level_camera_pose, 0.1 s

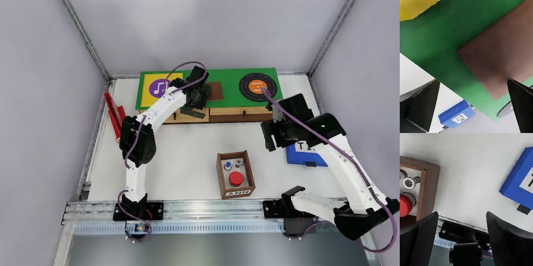R 256 720 372, -17 87 46, 94 0 35, 65. L 7 800 606, 13 88 46, 27 -48 83, 91. Camera 956, -2 87 50, 100 2 0
R564680343483587546594500535065 L502700402513588546527452583091

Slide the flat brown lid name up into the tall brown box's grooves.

R564680343483587546593500535064 L501707390508592538531461587092
